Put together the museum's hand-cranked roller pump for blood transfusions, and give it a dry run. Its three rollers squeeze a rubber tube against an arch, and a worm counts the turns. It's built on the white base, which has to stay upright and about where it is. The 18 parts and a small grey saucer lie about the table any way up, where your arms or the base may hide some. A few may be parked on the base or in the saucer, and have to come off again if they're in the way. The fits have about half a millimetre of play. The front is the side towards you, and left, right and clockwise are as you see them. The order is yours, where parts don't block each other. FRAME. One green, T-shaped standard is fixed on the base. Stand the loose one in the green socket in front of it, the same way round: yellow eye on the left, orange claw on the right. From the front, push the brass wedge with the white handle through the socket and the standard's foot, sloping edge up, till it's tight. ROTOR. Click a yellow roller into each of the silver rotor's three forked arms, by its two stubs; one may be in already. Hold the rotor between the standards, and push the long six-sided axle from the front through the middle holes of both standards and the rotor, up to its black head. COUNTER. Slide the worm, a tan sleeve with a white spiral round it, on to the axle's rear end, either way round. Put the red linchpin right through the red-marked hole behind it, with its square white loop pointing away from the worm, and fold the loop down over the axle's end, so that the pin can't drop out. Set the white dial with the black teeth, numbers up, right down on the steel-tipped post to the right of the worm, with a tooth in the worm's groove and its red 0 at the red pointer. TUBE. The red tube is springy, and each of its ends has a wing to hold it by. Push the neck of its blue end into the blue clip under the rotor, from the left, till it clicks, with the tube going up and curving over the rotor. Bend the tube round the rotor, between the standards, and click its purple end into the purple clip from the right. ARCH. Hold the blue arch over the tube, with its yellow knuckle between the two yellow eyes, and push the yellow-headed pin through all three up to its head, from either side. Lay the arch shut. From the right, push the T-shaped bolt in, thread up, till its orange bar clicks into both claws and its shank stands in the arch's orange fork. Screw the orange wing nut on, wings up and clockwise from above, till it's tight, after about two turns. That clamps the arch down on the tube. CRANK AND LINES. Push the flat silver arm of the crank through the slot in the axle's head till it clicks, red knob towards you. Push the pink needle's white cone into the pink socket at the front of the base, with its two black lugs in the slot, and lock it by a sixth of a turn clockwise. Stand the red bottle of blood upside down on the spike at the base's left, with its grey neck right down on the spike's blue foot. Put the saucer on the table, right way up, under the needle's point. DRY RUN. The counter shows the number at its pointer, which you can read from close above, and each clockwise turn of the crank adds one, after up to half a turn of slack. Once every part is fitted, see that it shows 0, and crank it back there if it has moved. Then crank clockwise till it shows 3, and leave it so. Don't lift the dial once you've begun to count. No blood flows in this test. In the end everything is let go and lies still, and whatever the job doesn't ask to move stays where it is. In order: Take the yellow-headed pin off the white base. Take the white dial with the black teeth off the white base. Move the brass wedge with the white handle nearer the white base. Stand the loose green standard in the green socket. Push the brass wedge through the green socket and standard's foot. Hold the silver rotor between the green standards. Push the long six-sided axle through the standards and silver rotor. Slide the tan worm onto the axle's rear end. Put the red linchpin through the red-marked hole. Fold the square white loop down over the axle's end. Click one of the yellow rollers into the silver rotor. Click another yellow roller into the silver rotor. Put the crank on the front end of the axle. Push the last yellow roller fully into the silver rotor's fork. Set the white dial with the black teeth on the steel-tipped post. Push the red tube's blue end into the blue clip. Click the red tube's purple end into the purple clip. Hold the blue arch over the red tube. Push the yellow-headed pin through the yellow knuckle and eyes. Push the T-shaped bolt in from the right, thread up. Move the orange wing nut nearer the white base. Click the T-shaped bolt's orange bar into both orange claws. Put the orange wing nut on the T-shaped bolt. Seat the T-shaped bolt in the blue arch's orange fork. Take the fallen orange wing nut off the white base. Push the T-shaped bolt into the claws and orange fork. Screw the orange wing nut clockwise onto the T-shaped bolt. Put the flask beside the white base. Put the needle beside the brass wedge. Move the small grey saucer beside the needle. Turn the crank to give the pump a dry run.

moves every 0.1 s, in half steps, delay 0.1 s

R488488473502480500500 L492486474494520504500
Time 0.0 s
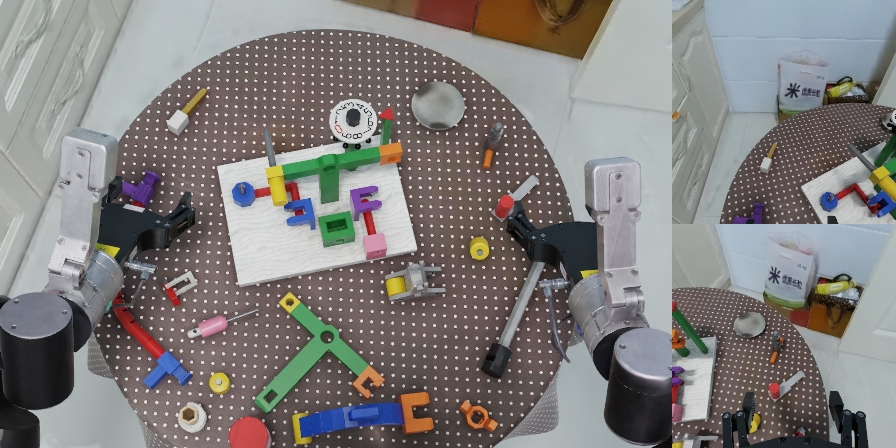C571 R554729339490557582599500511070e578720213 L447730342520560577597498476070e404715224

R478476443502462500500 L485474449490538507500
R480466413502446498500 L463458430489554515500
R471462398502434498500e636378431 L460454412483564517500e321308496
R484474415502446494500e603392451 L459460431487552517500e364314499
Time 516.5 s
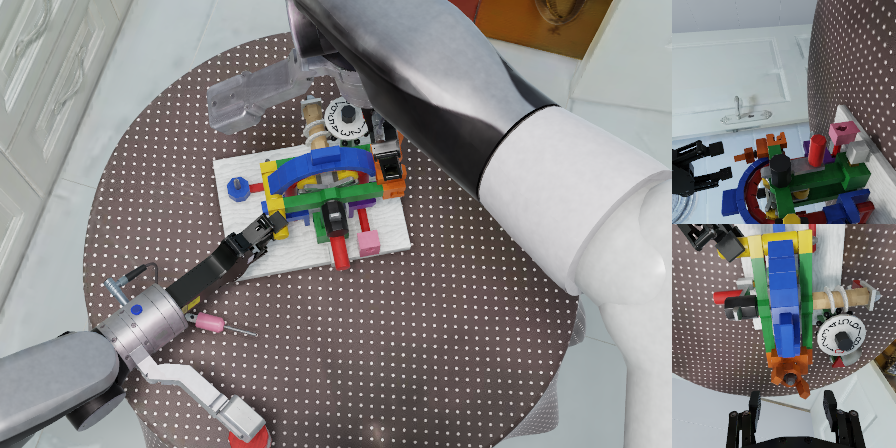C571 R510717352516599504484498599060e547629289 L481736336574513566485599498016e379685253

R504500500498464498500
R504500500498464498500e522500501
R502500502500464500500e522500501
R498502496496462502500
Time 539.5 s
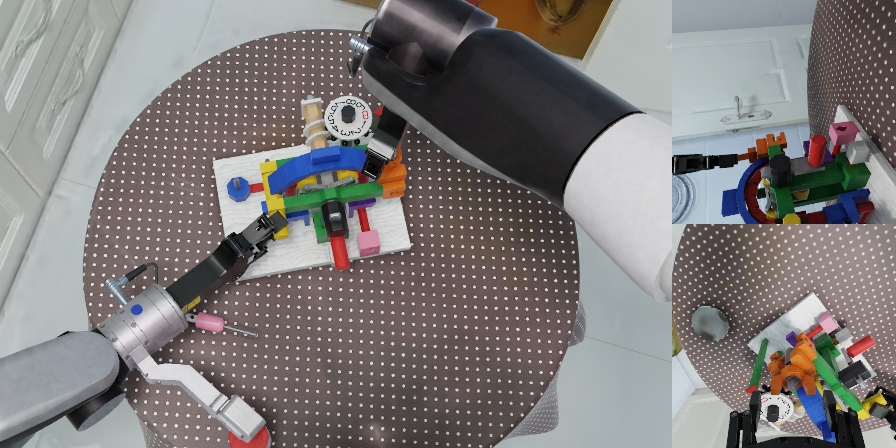C571 R511720352494600507453503412058e558627288 L481736336574513566485599498016e379685253

R502514498500500502500
R500516498
R500516498
R500508498
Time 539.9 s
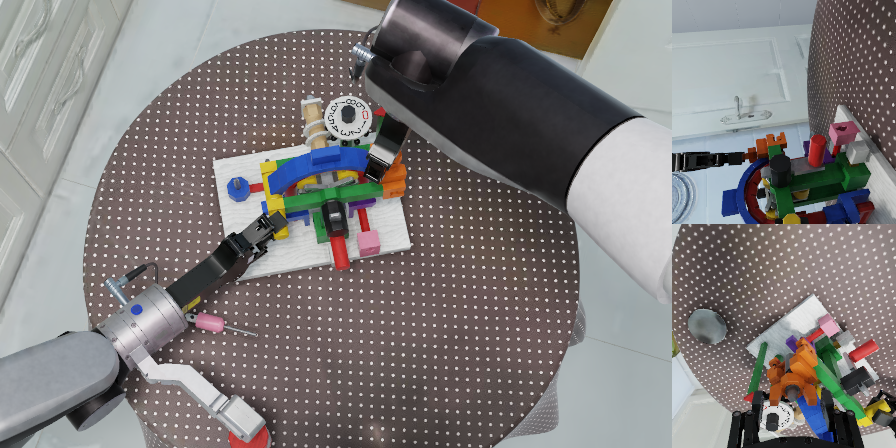C571 R511723352493599507452503412054e559628288 L481736336574513566485599498016e379685253

Re510508501
Re508506501
hold
hold
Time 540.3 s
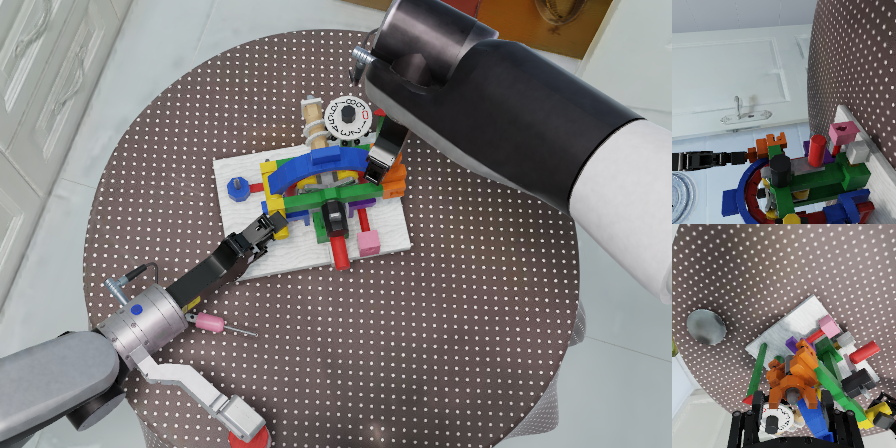C571 R511724352493599507452503412054e560630289 L481736336574513566485599498016e379685253

hold
R500500500500500500460
R500500500500500500460
R500502500500500500460
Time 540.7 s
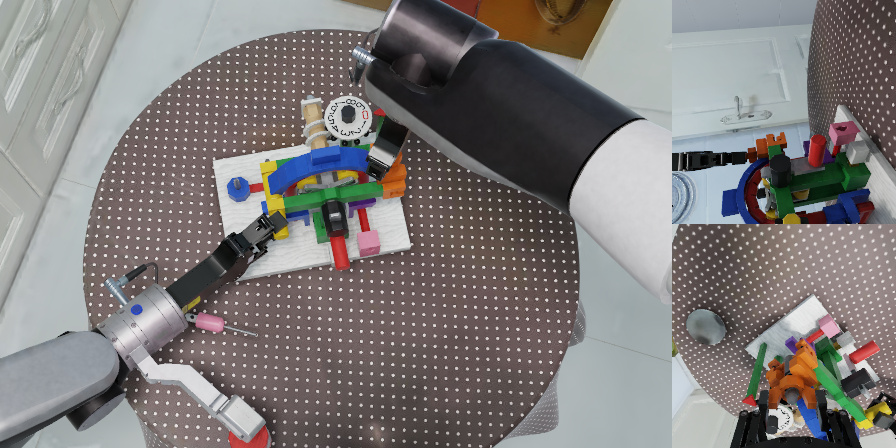C571 R511724352493599507452503412043e560630289 L481736336574513566485599498016e379685253

R500502500500500500460
R500500500500500500460
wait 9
R500500500496508500490
R500500500494516500490
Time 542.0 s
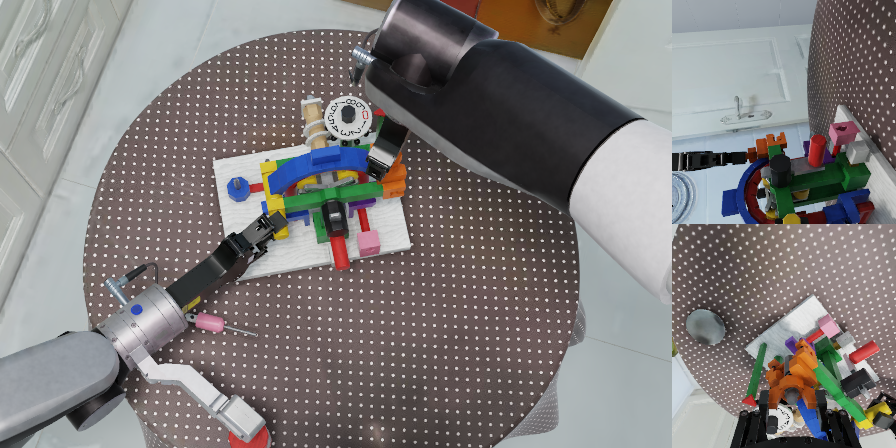C571 R511724352493600507451503413043e560630289 L481736336574513566485599498016e379685253

R498502500496522500490
R498502500500526500490
R500502500500528502490
R500502498498526502490e496494498
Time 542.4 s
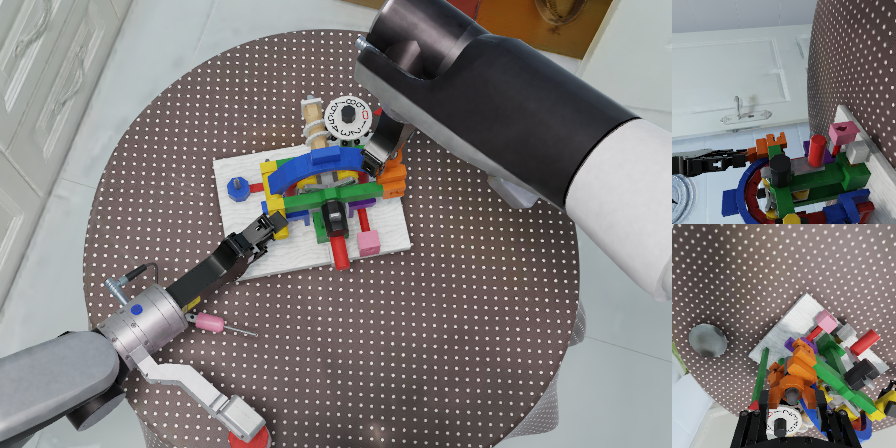C571 R511724352494600506437501422043e560632289 L481736336574513566485599498016e379685253

R500502498500526500490e486482497
R502500500502526498490
R500500500500526498490
R500500500500526498490
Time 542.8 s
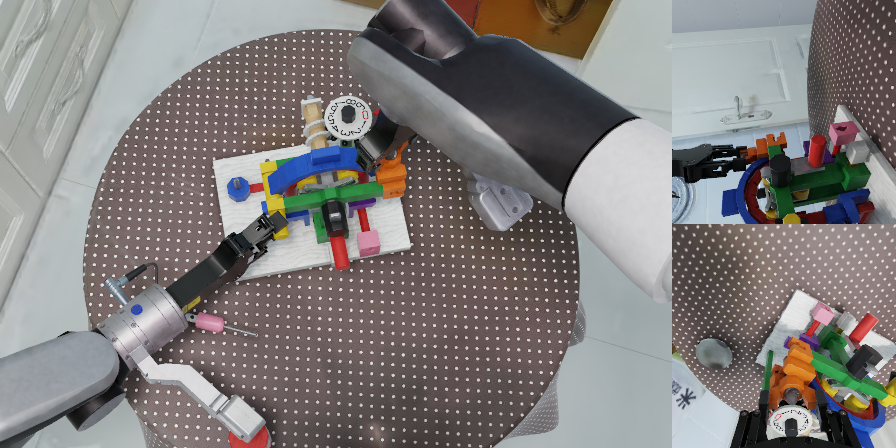C571 R511724352494600507422500437043e560631289 L481736336574513566485599498016e379685253

R500500500500524498490
R500500500500524498490
R500500500500526498490
R500500500502526498490e502500500
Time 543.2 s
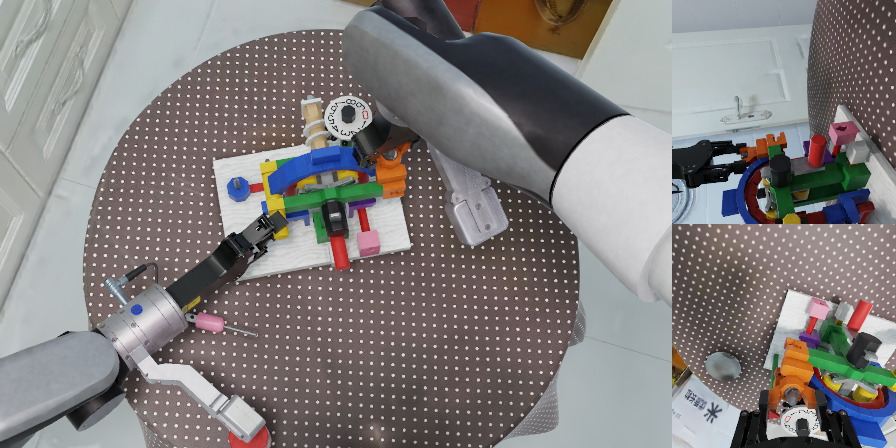C571 R511724352495600508413500451043e557629289 L481736336574513566485599498016e379685253

R500500500502526500490e510508501
R498502498500528502490
R500500500500530500490
R500500500500532498490e504508504
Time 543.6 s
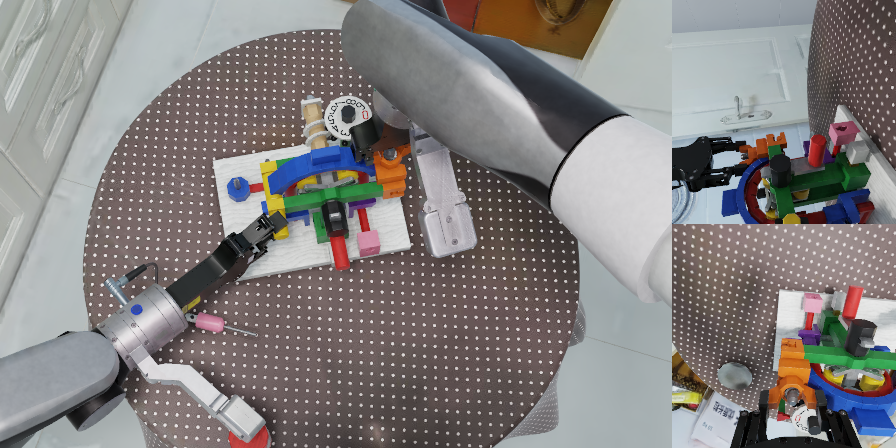C571 R511724352497600509404500473043e557628289 L481736336574513566485599498016e379685253

R500500500500536498490e514518505
R496502498500538502490
R500500500500536502490
R500500500500534500490
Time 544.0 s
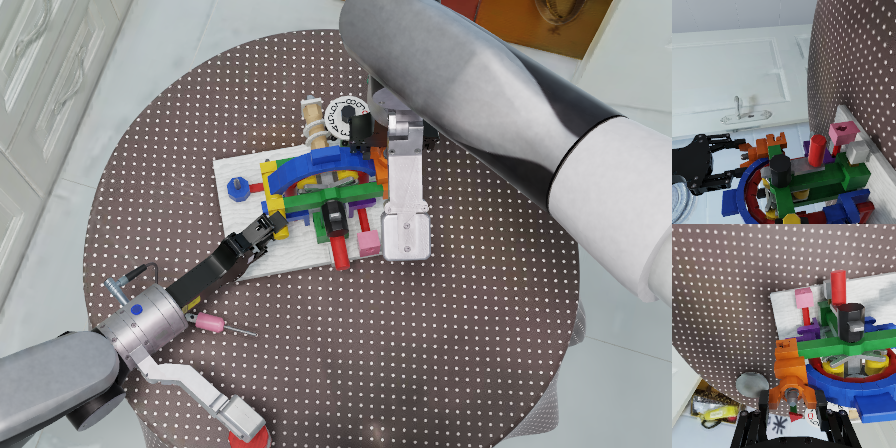C571 R511724352500600510400500499043e558630289 L481736336574513566485599498016e379685253

R500500500500536500490e508516505
R500500500500536498490e510518505
R498502498500536502490
R498500500500536500490
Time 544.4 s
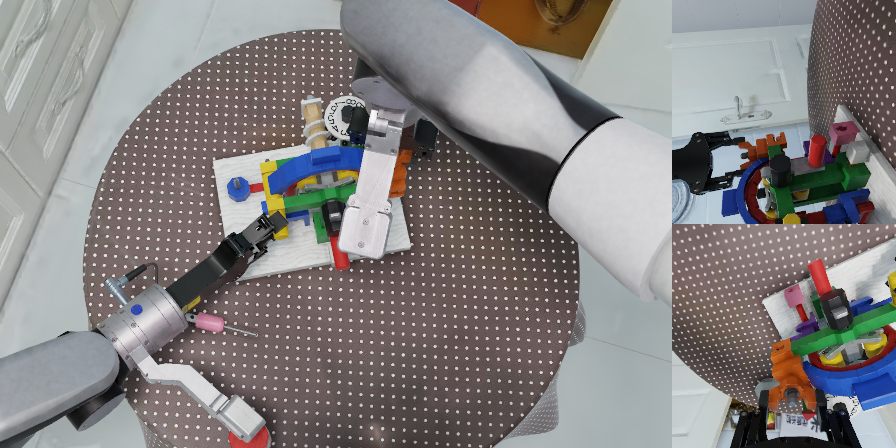C571 R512724352503600509403501526043e558632290 L481736336574513566485599498016e379685253

R500500498500536500490
R498500500500536500490
R500500500500536500490
R498500500500536500490
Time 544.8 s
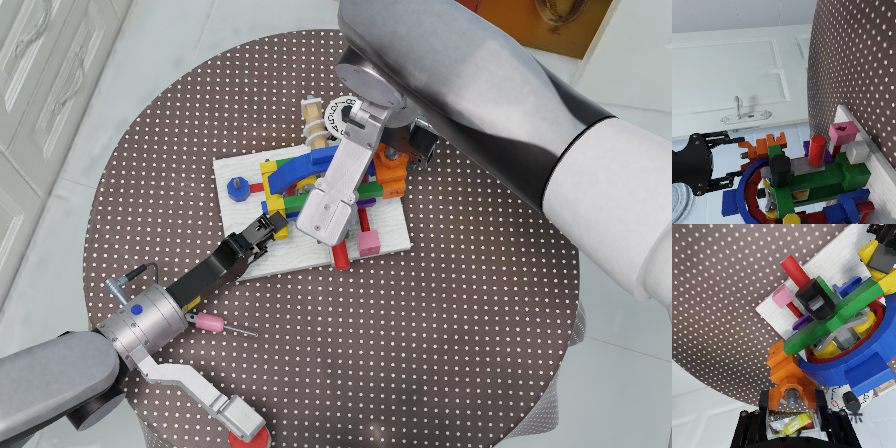C571 R512724352505600508414500551043e557632290 L481736336574513566485599498016e379685253

R498500500500534500490
R498500500500534500490
R500500500500536498490
R498500500500536498490
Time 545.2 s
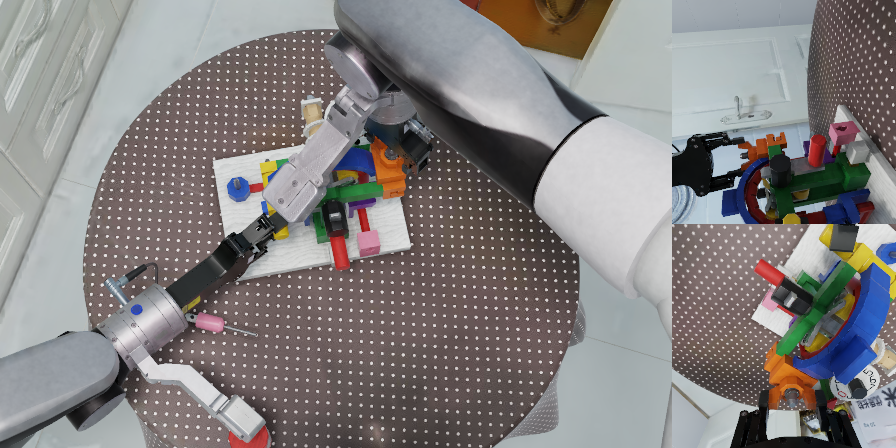C571 R512724352507600506431500572043e556633290 L481736336574513566485599498016e379685253

R496500500502536500490
R498500498502536500490
R498500498500536500490
R498500500500536500490
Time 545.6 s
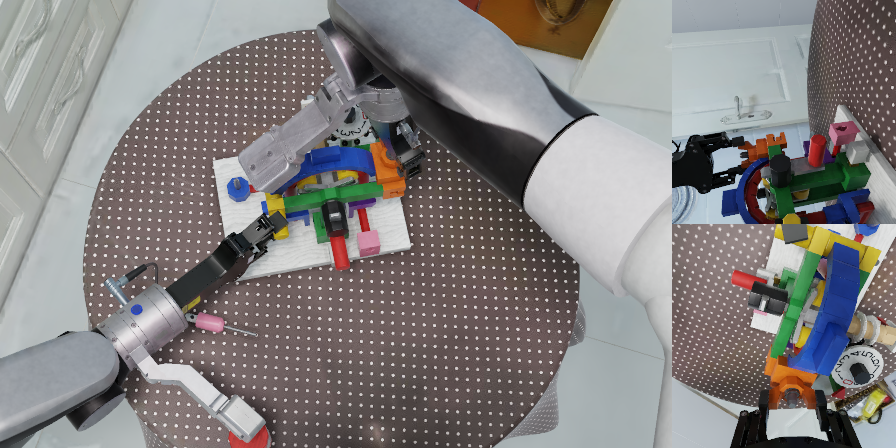C571 R512724352509599505453500588043e554634291 L481736336574513566485599498016e379685253

R498500500500536500490
R498500500500536500490
R496500500500536500490
R496500498500536500490
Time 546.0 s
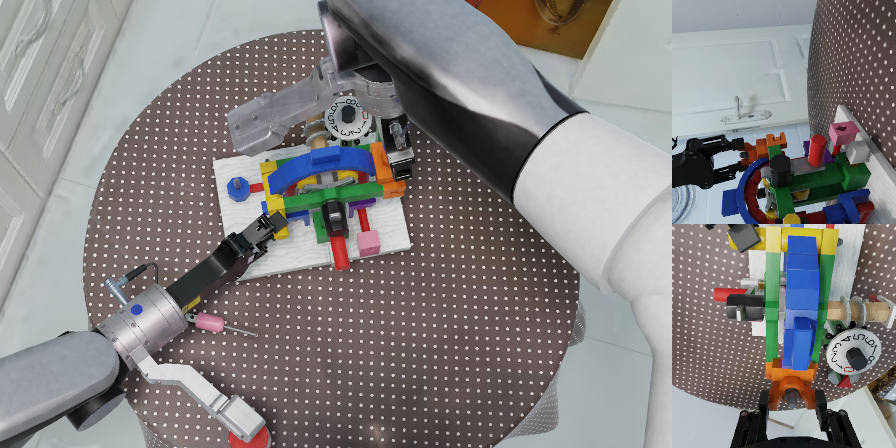C571 R512724352510599503475500597043e553635291 L481736336574513566485599498016e379685253

R496500498500534500490
R496500498500534500490
R496500500500536500490
R496500500500536502490
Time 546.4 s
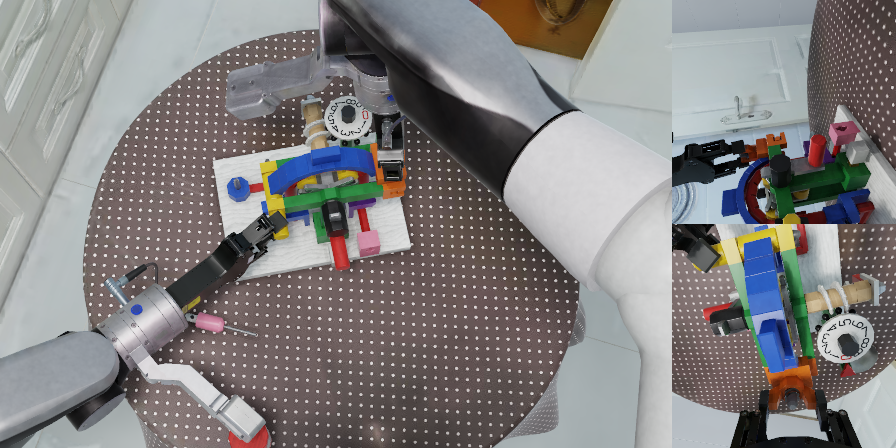C571 R512724352511599500505500600043e551636291 L481736336574513566485599498016e379685253

R496500500500536502490
R496500500500536500490
R496500500500532500490e486498499
R496500500500528500490e488494499
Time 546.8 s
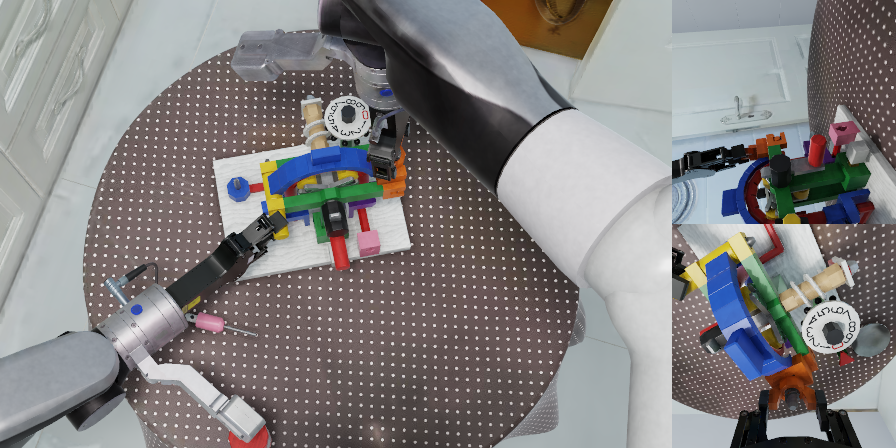C571 R512724352509600497531500595043e550638292 L481736336574513566485599498016e379685253

R500500500502516498490
hold
hold
hold
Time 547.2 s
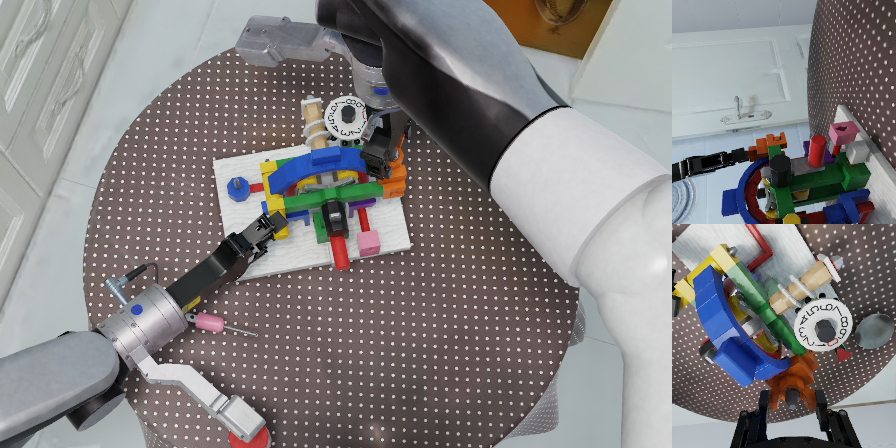C571 R512724352510599497541499591043e548638292 L481736336574513566485599498016e379685253

hold
R500500500500498500518
R500500500500498500518
R500500500500500500516
R502498502500500500505
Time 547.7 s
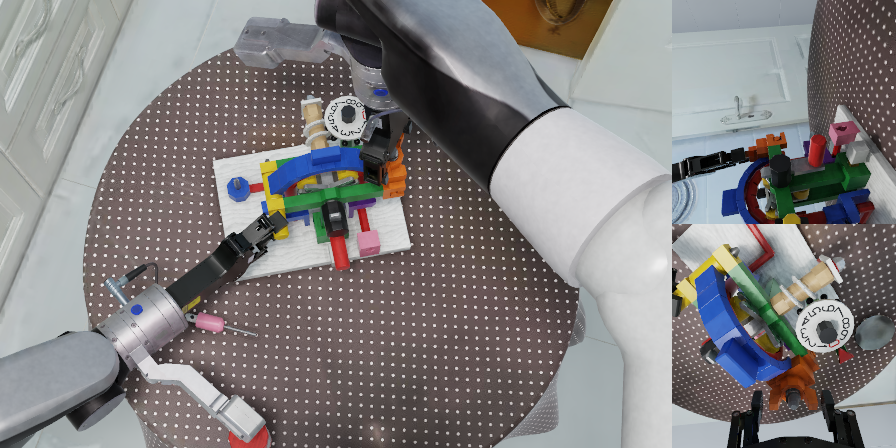C571 R511724352509599497540499592057e549638292 L481736336574513566485599498016e379685253

hold
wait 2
R502492502
R500488502
R500474502
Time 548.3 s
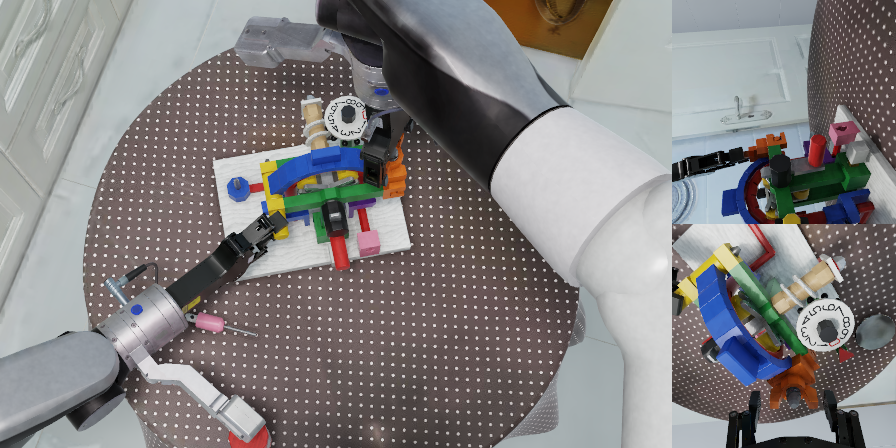C571 R512724351509599496540500592060e549637292 L481736336574513566485599498016e379685253

R500464502
R500472502502486500500
R500490502502470498500
R502498498502464498500
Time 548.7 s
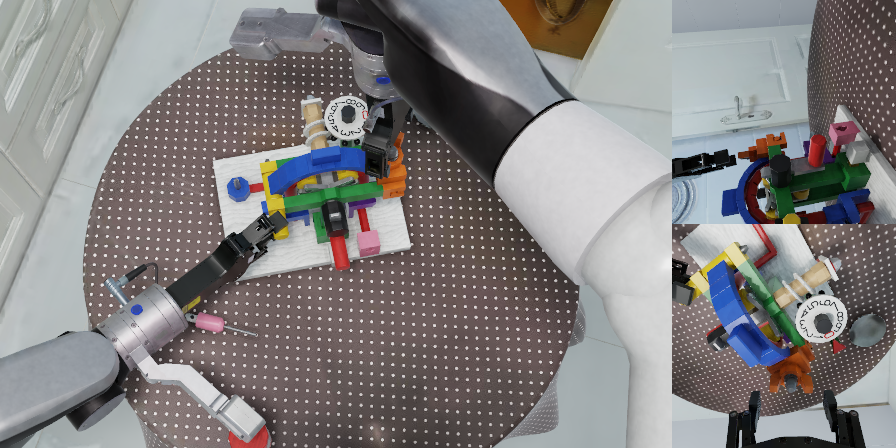C571 R511718352509600497533499594060e549634291 L481736336574513566485599498016e379685253

R502498500502462498500
R502498502502460498500
R502498500502460498500
R502498498502460498500
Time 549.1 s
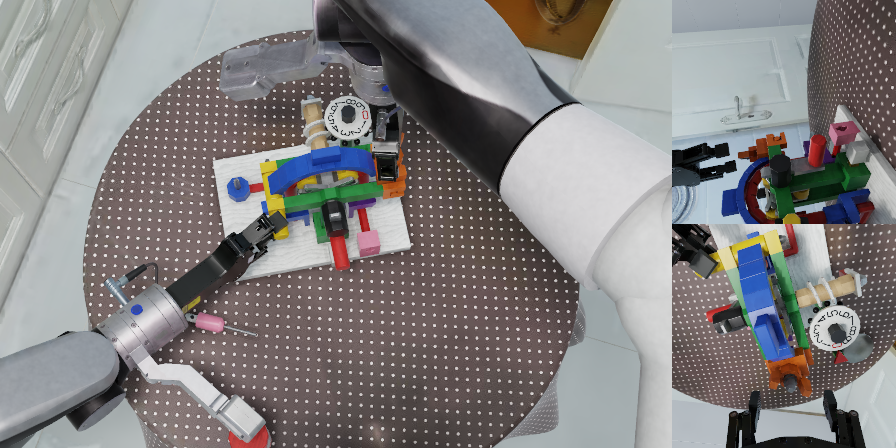C571 R511719352511599501505498600060e550632290 L481736336574513566485599498016e379685253

R502498502502458498500
R502498502502456498500
R502498500502456498500
R502498500502456500500
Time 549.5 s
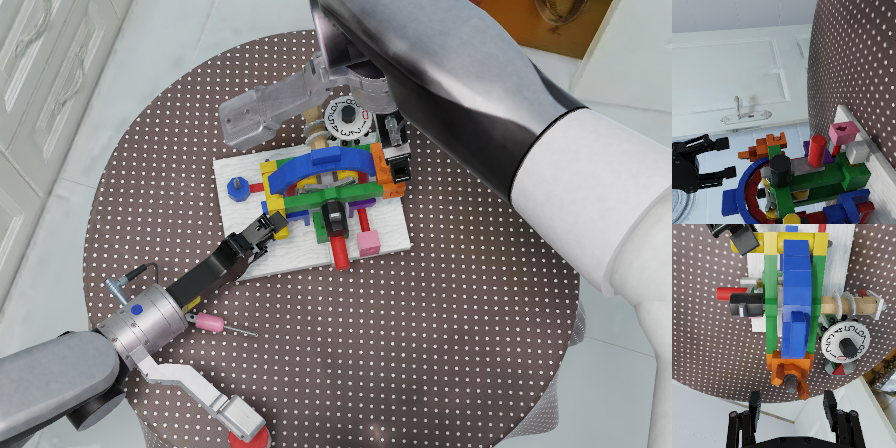C571 R511719352511599505477497597060e552630289 L481736336574513566485599498016e379685253

R502498502500454500500
R502498502500454498500
R502498502502454498500
R502500500502452498500
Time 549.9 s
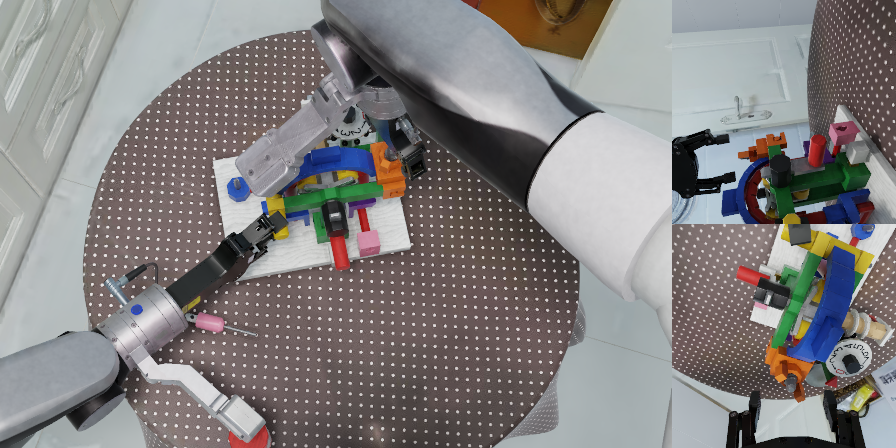C571 R511718352509599510442497582060e555628288 L481736336574513566485599498016e379685253

R502498500502452498500
R502498500502452498500
R502498502500452500500e522504499
R502500502500450500500e522506501
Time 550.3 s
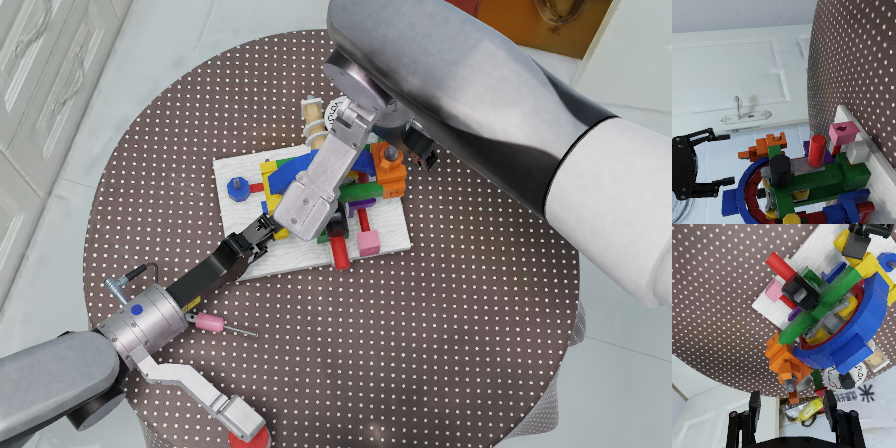C571 R512718352507599513417498555060e557626288 L481736336574513566485599498016e379685253

R498502498500452500500
R498502496500452498500
R500498500500450498500
R502498500500452500500
